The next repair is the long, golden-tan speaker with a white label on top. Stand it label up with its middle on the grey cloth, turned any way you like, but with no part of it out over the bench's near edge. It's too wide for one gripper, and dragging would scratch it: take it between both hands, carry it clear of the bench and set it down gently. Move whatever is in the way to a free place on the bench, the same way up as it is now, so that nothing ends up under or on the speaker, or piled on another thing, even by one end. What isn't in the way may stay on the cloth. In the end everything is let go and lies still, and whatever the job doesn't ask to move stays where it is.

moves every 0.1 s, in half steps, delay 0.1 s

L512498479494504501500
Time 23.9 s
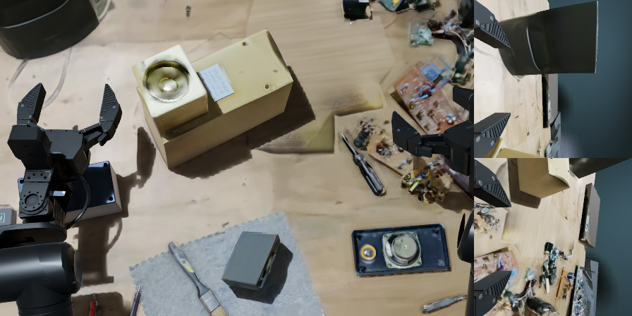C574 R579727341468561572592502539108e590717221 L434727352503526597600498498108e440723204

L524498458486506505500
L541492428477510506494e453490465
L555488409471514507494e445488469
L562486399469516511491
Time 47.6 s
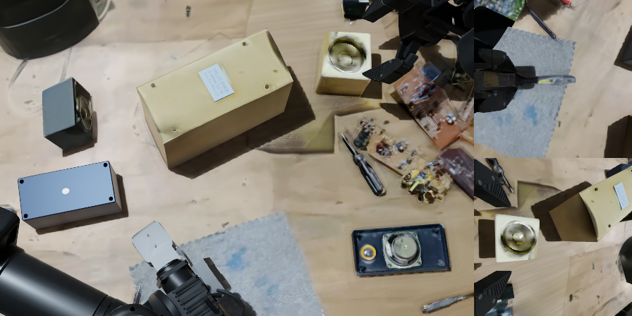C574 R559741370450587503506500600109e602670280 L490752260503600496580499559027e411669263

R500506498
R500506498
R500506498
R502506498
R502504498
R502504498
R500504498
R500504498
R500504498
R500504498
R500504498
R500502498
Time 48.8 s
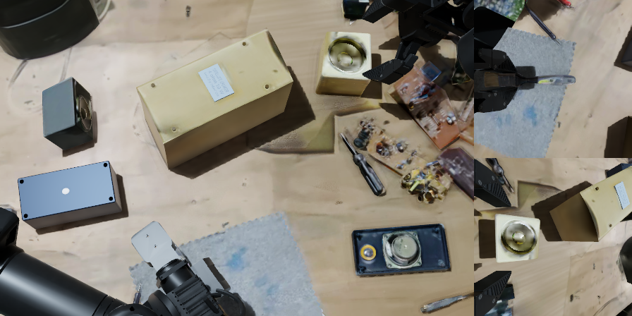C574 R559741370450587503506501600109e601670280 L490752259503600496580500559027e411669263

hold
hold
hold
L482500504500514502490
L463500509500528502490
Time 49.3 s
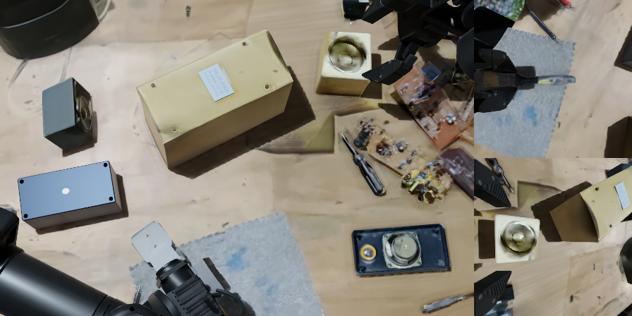C574 R558741369451587503506501600109e601670280 L489752259503600496582500557027e409668262

L444498523502538500490
L433498526502546500490
L427498527502546500490
L429500529502548500490
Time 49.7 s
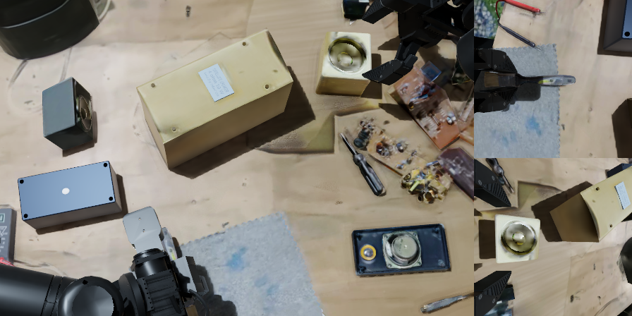C574 R559741369451587503506501600109e601670280 L478752261502600494596500529027e396657253

L429500529502548500490
L429498529504548500490
L431498528504548502490
L433500526502548502490e486486479
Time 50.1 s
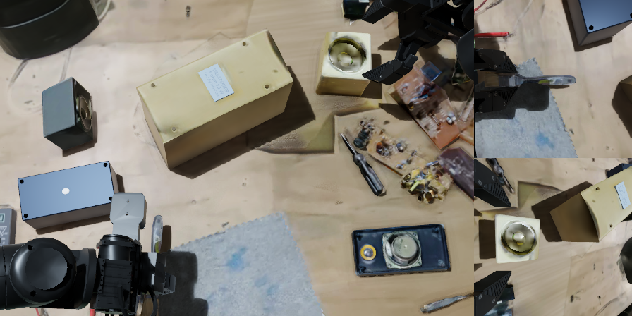C574 R559741369451587503506501600109e601670280 L465752265500600495600500492027e388648244

L435500526502548500490e490490483
L437498526502548500490
L435496526502548500490
L435496528500548500490
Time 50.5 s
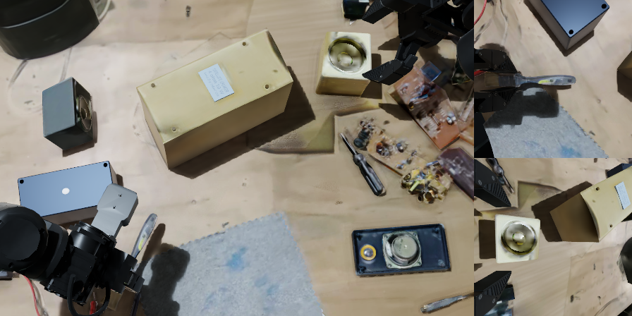C574 R559741369451587503506501600109e601670280 L451753268498600495590500456027e387645241

L433496528500548502490
L433496526502550500490
L435498524502550500490e485510472
L438500520500550500490
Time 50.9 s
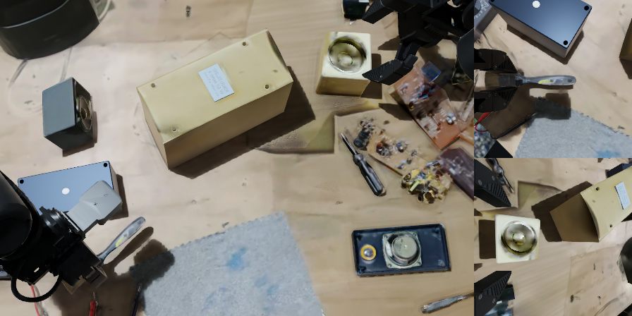C574 R559741369451587503506501600109e601670280 L437753273496600497567500426027e385644239

L459530510500536498490
L470560503500524498490
L487558489496510500490
L497540490
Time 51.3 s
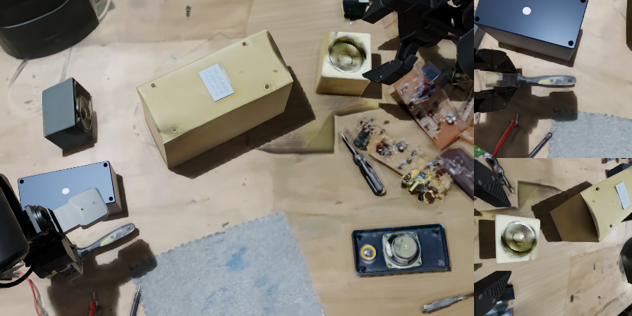C574 R559741369451587503506501600109e601670280 L428760276496600499548501412027e383647235

L502518500500502500529
L500508500500500500529
L500504498500500500526
L502500500500500500512
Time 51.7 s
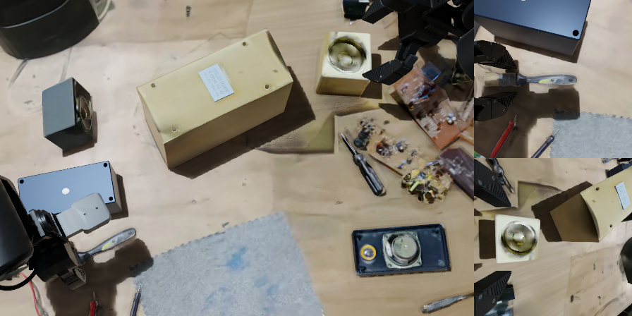C574 R559741369451587503506501600109e601670280 L428763275495600498548500412048e384648236

L502474502
L504448502
L507434511
L507434509
